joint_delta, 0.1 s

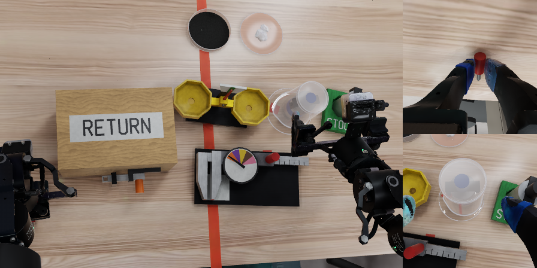R joints 7 41 -36 94 42 -25 -26, 345 -170 120, 75 8 -66, 11 -99 0, 89. L joints -17 -42 27 53 -53 -2 73, 190 325 13, -21 -3 -98, 12 -99 1, 11. Camera 152 207 873, 20 -20 -96, -4 -98 20

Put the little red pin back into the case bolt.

R500496499500498498502501 L520472486560487522526489
